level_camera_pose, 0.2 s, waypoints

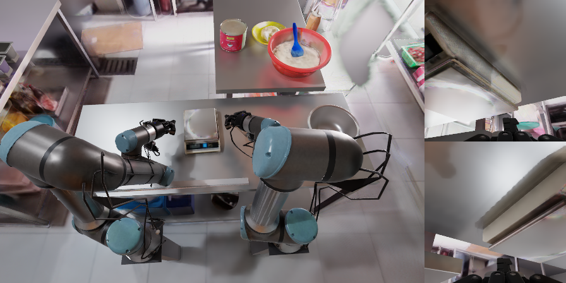R 56 923 634, -49 62 61, -78 0 -63, 0. L -204 923 606, 41 62 68, -86 1 51, 1. Camera 1056, -2 88 48, 100 2 0
R514731408451562561422500437000 L449731401541562568414501551001

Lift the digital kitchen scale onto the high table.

R514731406450562561423500436000 L449731401541562568414501551000
